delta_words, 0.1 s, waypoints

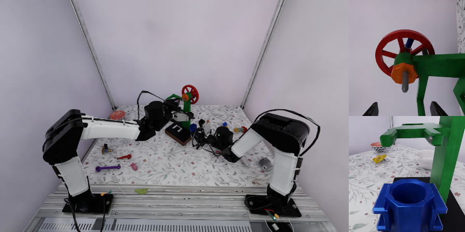R 103 548 513, -74 14 66, 67 2 74, 30. L 16 367 546, 55 -2 84, 1 100 1, 55. Camera 666, -1 64 77, 100 2 0

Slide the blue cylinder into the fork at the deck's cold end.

R left 5 up 36 away 8 tipaway 6 cw 1 tipleft 5 close 30 L right 0 tipaway 0 open 1
